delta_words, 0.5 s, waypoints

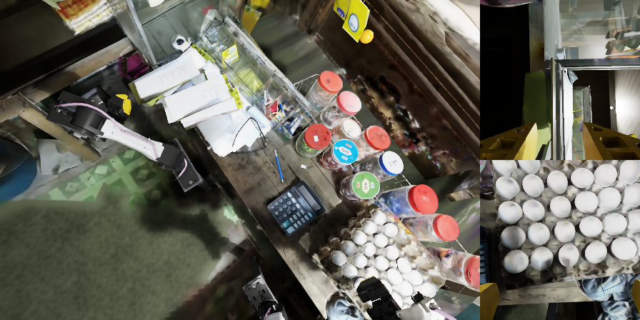R 355 652 -213, 40 88 25, 55 -2 -83, 94. L -459 906 447, 44 9 89, 10 -99 6, 33. Camera 955, 0 98 21, 100 0 0

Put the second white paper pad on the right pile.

R right 0 L right 28 down 11 away 20 tipnear 1 cw 6 tipright 1 open 1
